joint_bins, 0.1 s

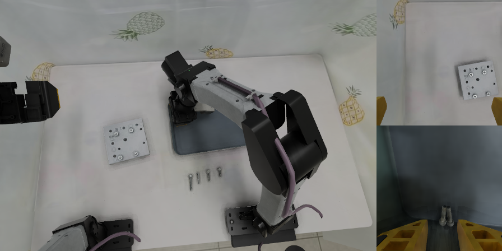R joints 29 115 77 -46 -9 110, 328 -17 30, 1 20 -98, -99 -16 -5, 26. L joints 12 77 98 -85 6 12, 271 274 315, 45 0 -89, 0 -100 0, 94. Camera 77 2 702, 30 -7 -95, -9 -99 4

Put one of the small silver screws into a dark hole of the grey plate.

128 128 128 129 128 128 71 128 128 128 128 128 128 255
